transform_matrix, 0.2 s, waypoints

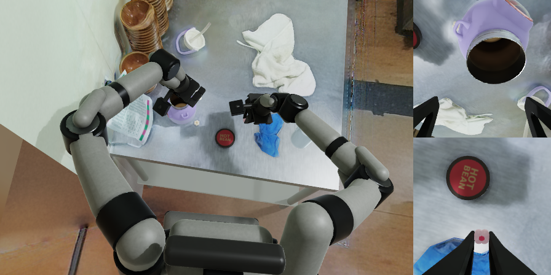R 442 -74 94, -12 37 -92, 96 27 -1, 14. L 487 133 177, 19 -14 -97, 55 84 -1, 89. Camera -1 30 1224, 31 2 -95, 9 -100 1
right matrix: -0.245 0.963 -0.115 0.442 0.887 0.270 0.375 -0.074 0.392 -0.011 -0.920 0.094; gripper: 0.014
left matrix: -0.814 0.547 0.195 0.487 0.530 0.837 -0.137 0.133 -0.238 -0.009 -0.971 0.177; gripper: 0.089

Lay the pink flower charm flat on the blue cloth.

right matrix: -0.255 0.965 -0.053 0.427 0.944 0.261 0.201 -0.112 0.208 0.001 -0.978 0.085; gripper: 0.000
left matrix: -0.815 0.543 0.205 0.495 0.527 0.840 -0.129 0.125 -0.242 0.003 -0.970 0.188; gripper: 0.090
